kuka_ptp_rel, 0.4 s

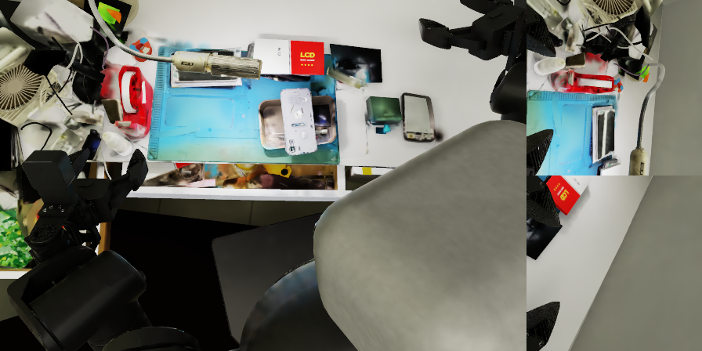R joints -4 -7 -16 -133 37 71 68, 486 -327 223, 77 23 -59, 27 -96 -3, 92. L joints 22 10 26 -154 -15 75 -52, 363 336 199, 75 -18 -64, -23 -97 0, 88. Camera 140 100 882, 16 -4 -99, -23 -97 0

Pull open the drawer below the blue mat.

L: PTP_REL {A1 4.55, A2 -1.59, A3 -14.92, A4 1.08, A5 -2.16, A6 1.81, A7 13.63}
L: GRIP(57.1)
